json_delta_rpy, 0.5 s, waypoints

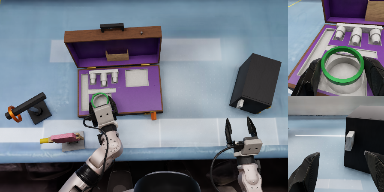R 249 -261 97, 100 6 -8, 6 -100 0, 59. L 323 178 52, 88 31 -36, 33 -94 -3, 57. Camera 98 33 940, 27 0 -96, 0 -100 0

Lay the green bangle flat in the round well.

{"right": {"position": {"x": 0.0, "y": 0.1, "z": 0.2}, "rotation": {"roll": 0.0, "pitch": -0.1, "yaw": 0.0}, "grip": 0.72}, "left": {"position": {"x": -2.5, "y": -2.8, "z": 1.2}, "rotation": {"roll": -0.8, "pitch": -0.3, "yaw": -0.3}, "grip": 0.20}}
